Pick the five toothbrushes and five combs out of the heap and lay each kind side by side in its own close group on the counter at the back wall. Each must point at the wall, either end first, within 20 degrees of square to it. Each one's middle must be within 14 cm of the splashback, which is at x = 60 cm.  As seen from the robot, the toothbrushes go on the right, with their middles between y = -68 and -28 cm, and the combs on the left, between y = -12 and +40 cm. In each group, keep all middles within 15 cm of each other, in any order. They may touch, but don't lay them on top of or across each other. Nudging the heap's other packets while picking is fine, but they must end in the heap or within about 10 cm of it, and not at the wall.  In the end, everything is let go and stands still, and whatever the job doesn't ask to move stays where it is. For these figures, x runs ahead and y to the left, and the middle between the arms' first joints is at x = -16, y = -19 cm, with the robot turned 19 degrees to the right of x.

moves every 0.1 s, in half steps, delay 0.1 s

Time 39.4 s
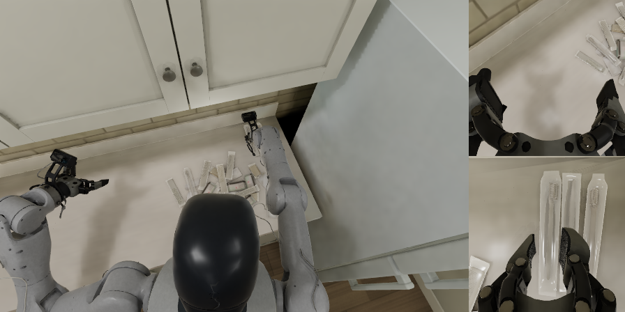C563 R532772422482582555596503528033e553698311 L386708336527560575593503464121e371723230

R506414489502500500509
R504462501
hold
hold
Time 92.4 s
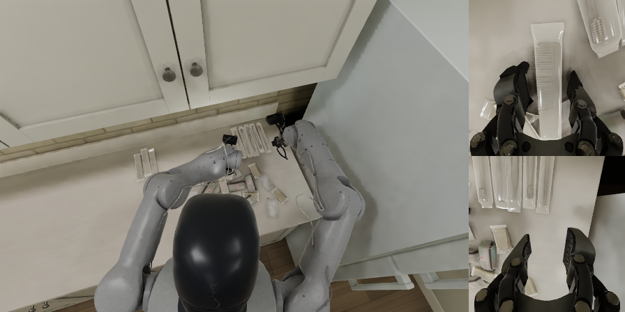C563 R561752399484591539594502535044e582669299 L507783386499593538599506488046e456685311

L500500500500500500460
L500500500500500500460
L502500500500500500466
L502500500500500500471
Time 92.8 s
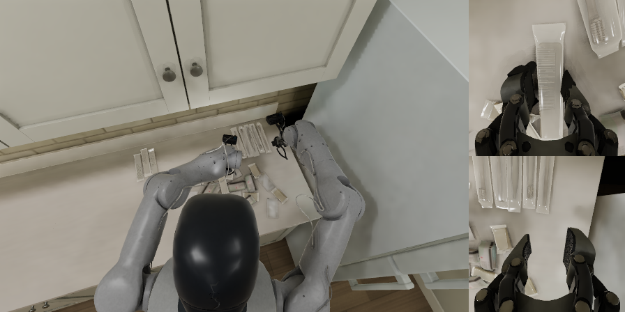C563 R561752399484591539594502535044e582669299 L507783387499593538599506488030e456684311

L500466500500500500471
L500430500500500500471
L499404506
L499404506
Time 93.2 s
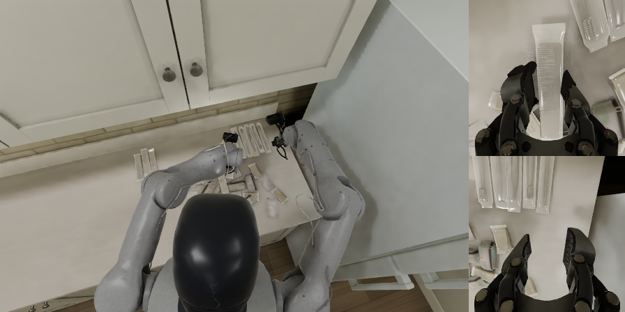C563 R561752399484591539594502535044e582669299 L507775386499593537599506488030e456680311

L499442504
L499476504
hold
hold
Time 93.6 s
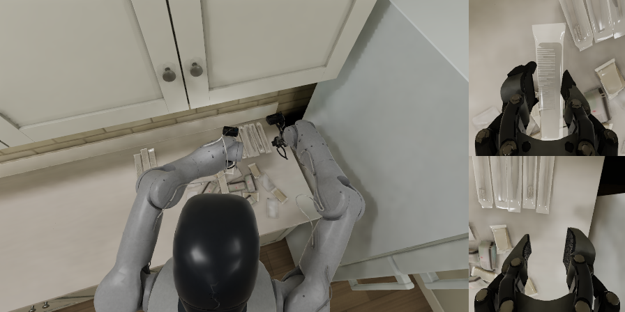C563 R561752399484591539594502535044e582669299 L507766386499593538599506487030e455673309

L497498504
L497498504
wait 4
L476500510502498500490e487496502
L410504535504490501490e460488507
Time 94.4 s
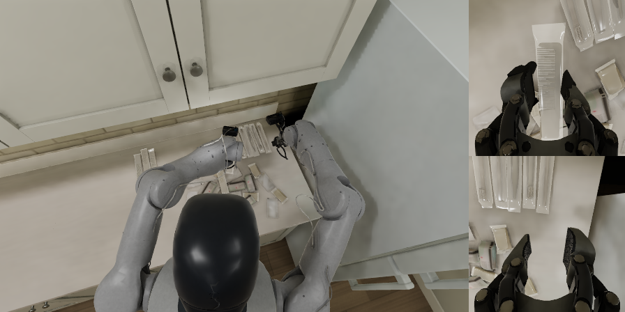C563 R561752399484591539594502535044e582669299 L506766387499592538599506488030e453673309

L323510560504480503490e425482508
L247516567503472505490e397478507
L204524545502466502490e380478497
L197532509500464500490e376480488
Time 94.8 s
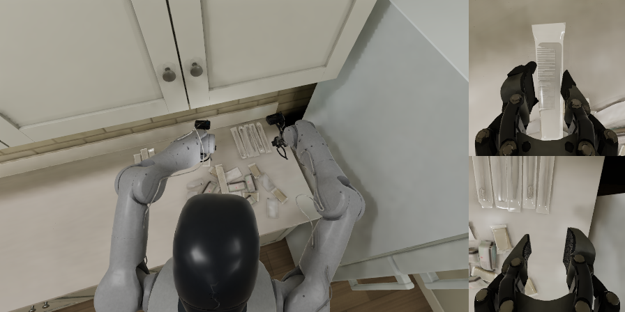C563 R561752399484591539594502535044e582669299 L462769398492592539600507506030e436669310

L223538477496464497490e386484480
L284536458497470495490e410492479
L368524464498482498490e444494483
L449510482498492500490e477498492
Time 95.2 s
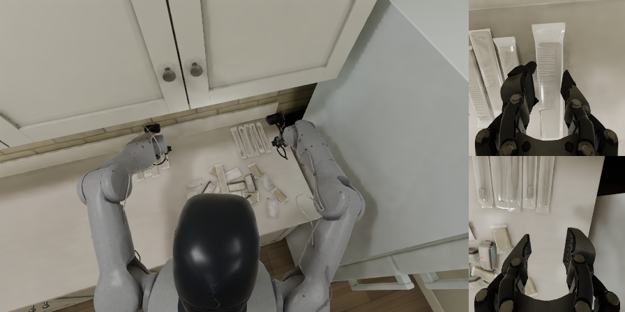C563 R561752399484591539594502535044e582669299 L417776393486592535596505526030e418667307

L492500498
hold
hold
hold
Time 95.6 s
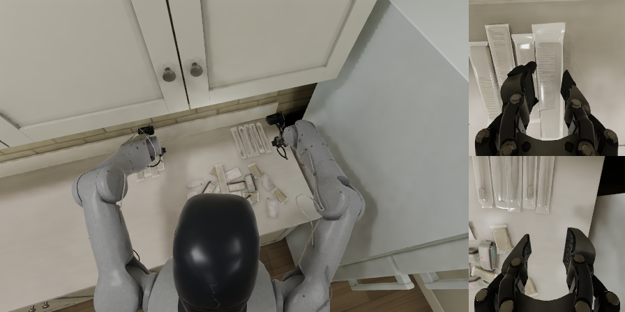C563 R561752399484591539594502535044e582669299 L416776392486593535596505527030e416668307

L502518500
L504536501500502498490
L504534499
L502522498
L502506502502500500514
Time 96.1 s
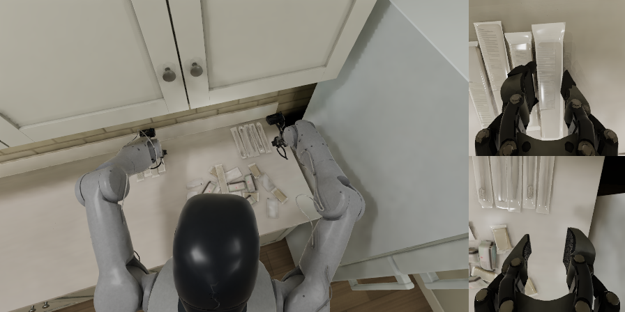C563 R561752399484591539594502535044e582669299 L416781392486593535596504526030e416670308

L502502500500500500509
L502484498500500500507
L502464500
L504424491500502500509
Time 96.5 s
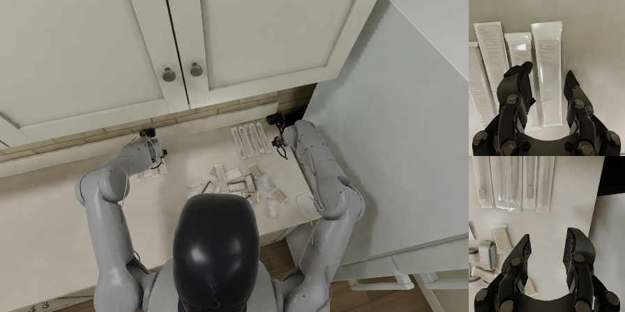C563 R561752399484591539594502535044e582669299 L417778392486593535596504526038e416667306

L504396478500500500509
L503426486502500500506
L501472496
L497502495
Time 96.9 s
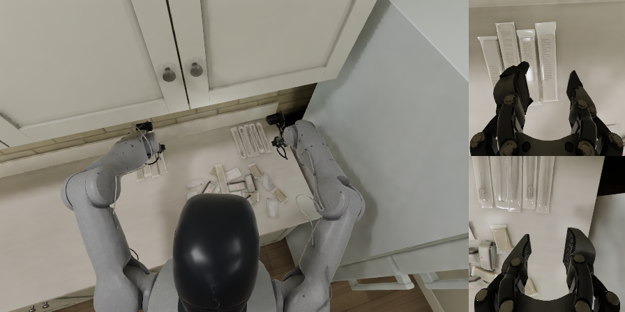C563 R561752399484591539594502535044e582669299 L418765390487592536597504526046e415659302

hold
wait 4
L524498505e509500504
L583496514504498499500e538502513
L664498515505498497500e575504523
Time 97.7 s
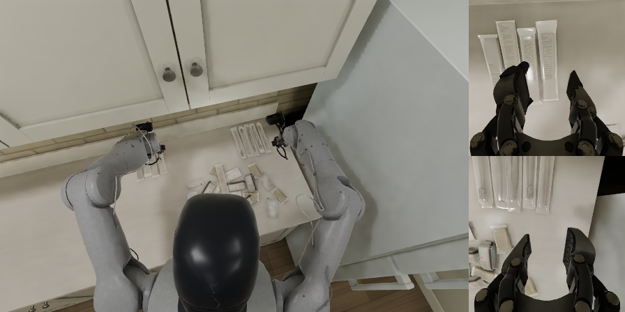C563 R561752399484591539594502535044e582669299 L420765390486592536596504527046e418659302

L732510492499502496500e605510526
L766526454493504495500e622518524
L768540411487504495500e626524514
L737546381480506500500e615528506
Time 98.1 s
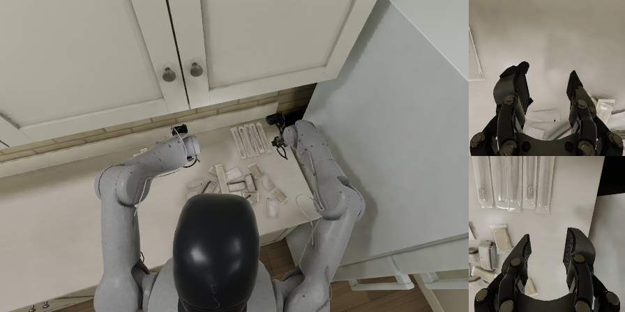C563 R561752399484591539594502535044e582669299 L464767386487593534596502529046e436661306

L684542379479508502500e594526498
L614530414487506502500e560518497
L546514462e525508499
L510504490
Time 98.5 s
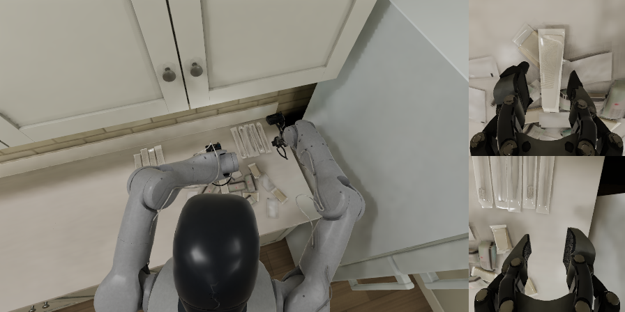C563 R561752399484591539594502535044e582669299 L495774367488596524597506525046e453665306

L503502496
hold
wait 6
L500504498
L501506496
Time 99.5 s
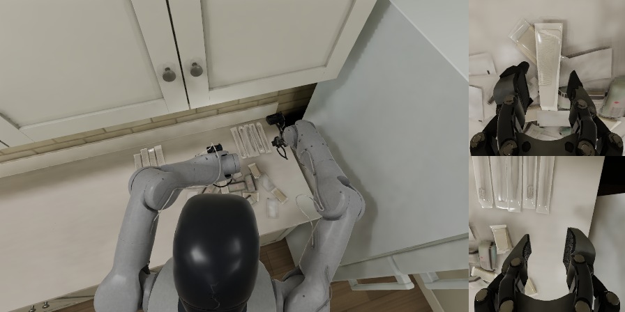C563 R561752399484591539594502535044e582669299 L496774366487596524597506525046e453665306

L501510494498502500500
L503510494
L503510496500504500500e516496493
L503510496e516494493
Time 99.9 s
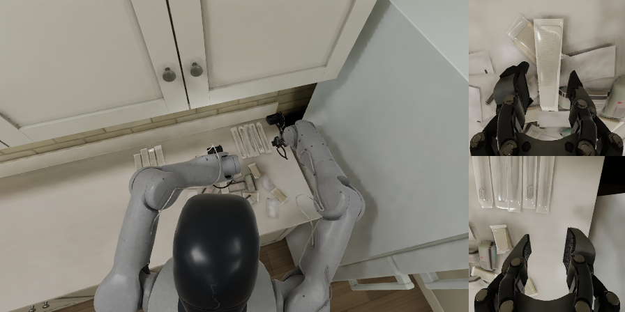C563 R561752399484591539594502535044e582669299 L496776365488596523597506524046e454666306

L496504499
L498506502
L500508502
L500512500
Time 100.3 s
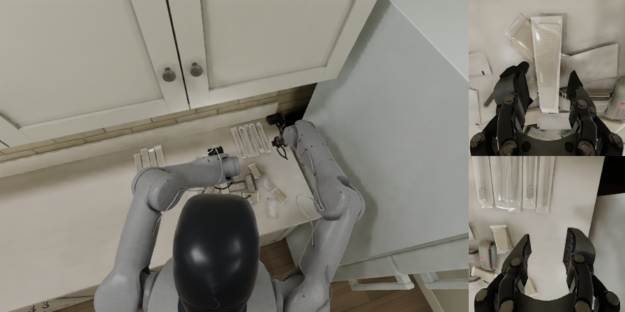C563 R561752399484591539594502535044e582669299 L496778364488596524597507523046e456666306

L500510502
L500510502
L500510502
L500512502
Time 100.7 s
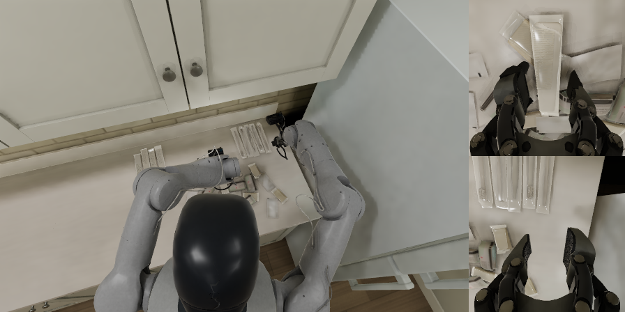C563 R561752399484591538594502535044e582669299 L496780364488596524597507523046e456667306

L498510502
L498510502
L500510502
L498510500
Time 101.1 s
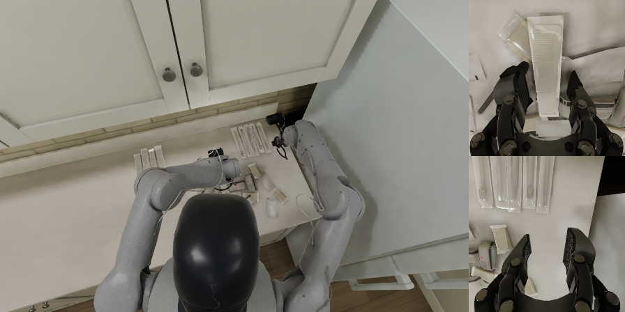C563 R561752399484591538594502535044e582669299 L496781365488596524597506523046e456668307

L500500500
L500500500
hold
hold
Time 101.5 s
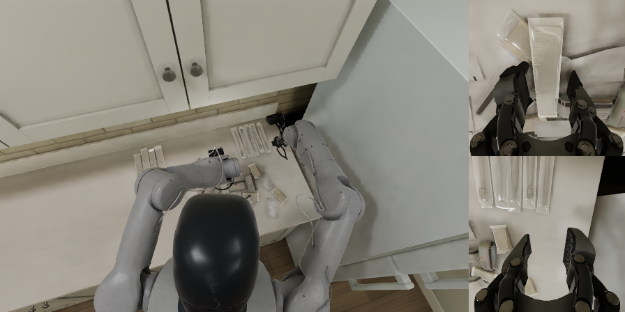C563 R561752399484591538594502535044e582669299 L497781365488596524597506523046e456669307

L498502500502500500460
L498500500502500500460
L498500498500500500466
L498500498498500500472
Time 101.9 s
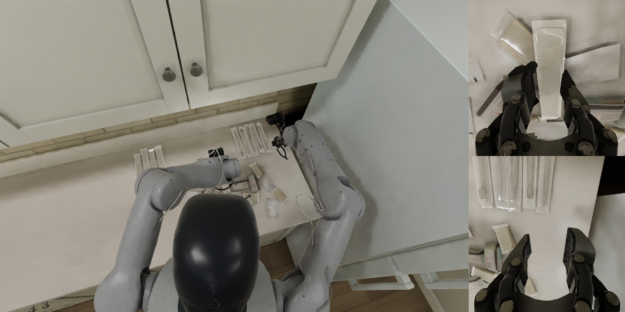C563 R561752399484591538594502535044e582669299 L497781365488596525597506523028e456668307

L498466500500500500472
L498430500500500500472
L502406509
L502404511
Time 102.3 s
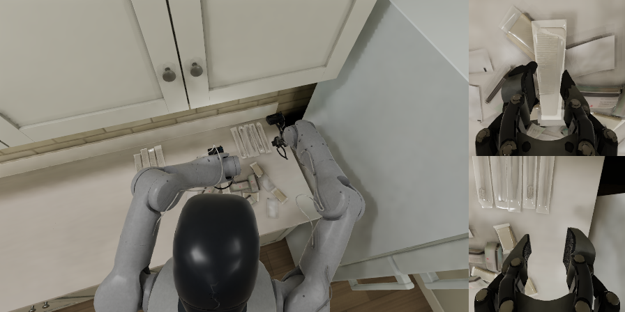C563 R561752399484591538594502535044e582669299 L496774364488596523597507523028e455664305

L501440506
L501474506e505482487
L500496502e507494493
L499496504
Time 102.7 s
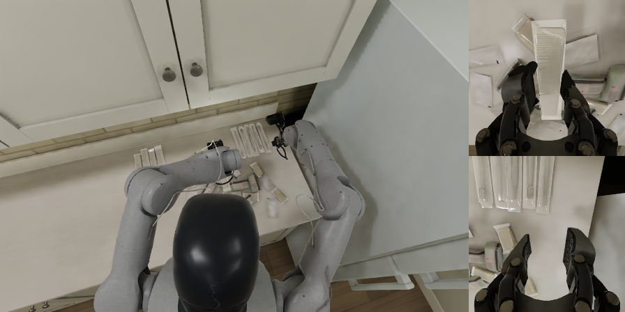C563 R561752399484591538594502535044e582669299 L497764365488596524597506523028e455657302

L501496504
L502496502
hold
hold
hold
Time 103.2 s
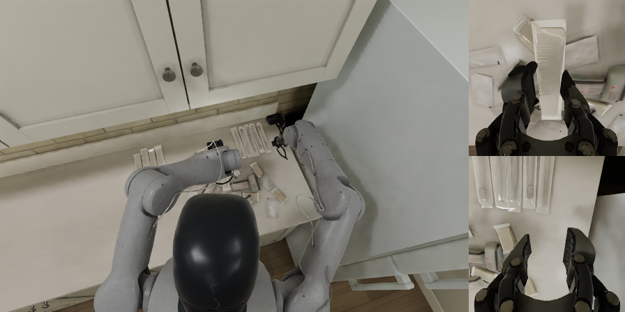C563 R561752399484591538594502535044e582669299 L496764365488596524597506523028e454657302

hold
L481500525503498496490e487504506
L421504582506496491490e451512521
L325516635508492489490e408528535
L233538640505490495490e376540539
L313534574500492500490e418530523
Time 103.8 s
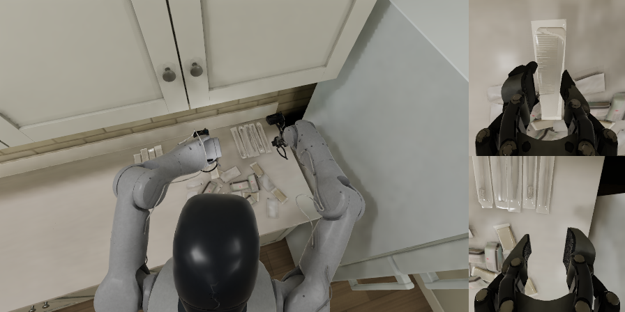C563 R561752399484591538594502535044e582669299 L476765383494596529597499523028e444660305

L297546536495494505490e422532515
L283556515491502506490e415538510
L276554501491494513490e419534507
L406528490495498505490e467516502
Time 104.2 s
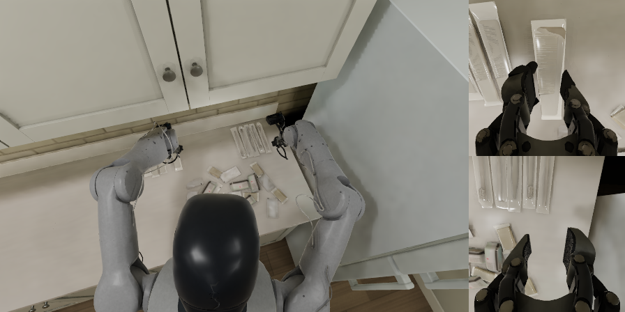C563 R561752399484591538594502535044e582669299 L433774392490596526597503525028e427667309

L482506497
hold
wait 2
L496520499
L496538499498498500490
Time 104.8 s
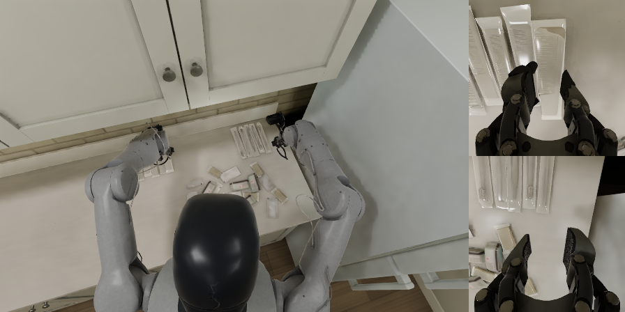C563 R561752399484591538594502535044e582669299 L426777391489596525597504525028e424669309

L497536495
L501522496
L504508501500500500514
L504504501500500500509
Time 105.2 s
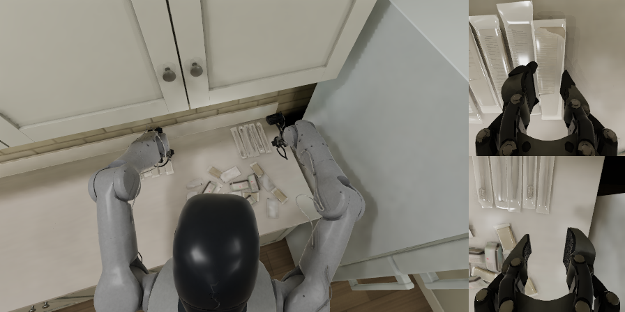C563 R561752399484591538594502535044e582669299 L425781391489596524596505526028e424672310

L504484501500500500507
L502466498
L504424491500500500510
L506396479500500500510
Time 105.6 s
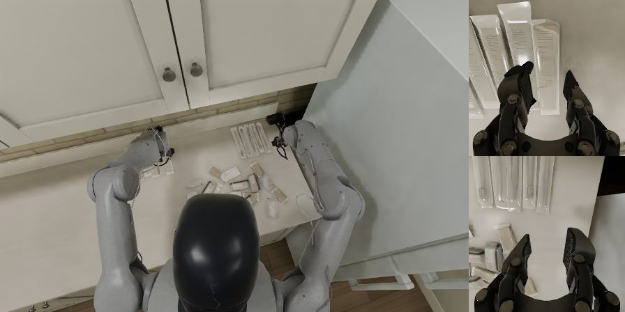C563 R561752399484591538594502535044e582669299 L427775389489597523597505526039e424668308

L502426488502500500507
L498472498
L497504495
L498502498
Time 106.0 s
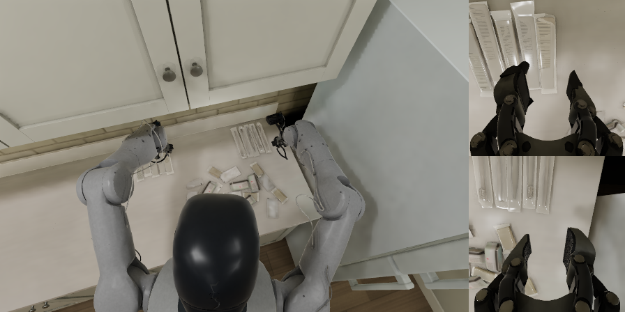C563 R561752399484591538594502535044e582669299 L427765388489596524597504525046e423660305

L498502498
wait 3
L485498495502500502500e497494495
L446492483505500507500e489476484
L401480467508500510500e482456468
L364472443510496510500e475442452
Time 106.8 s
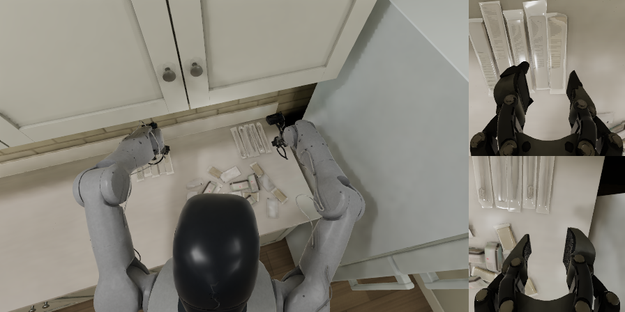C563 R561752399484591538594502535044e582669299 L420765386487596526597507525046e422657302

L348468420511492508500e471436439
L358470401512488502500e470438433
L381476398511484498500e472446433
L416484408509484496500e476460444
